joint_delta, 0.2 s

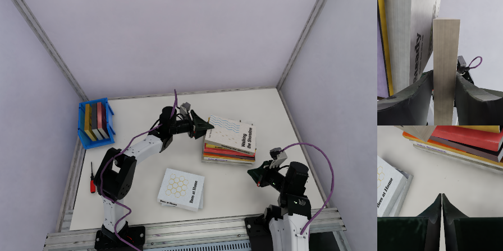R joints -19 23 21 -33 -44 5, 192 -245 141, 78 46 -41, 26 -85 -46, 0. L joints -33 115 76 26 45 -83, 366 -95 221, 20 -97 -15, 7 -14 99, 24. Camera -101 14 976, 54 -2 -84, -7 -100 -2

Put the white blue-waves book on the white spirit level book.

L488515522562423489476
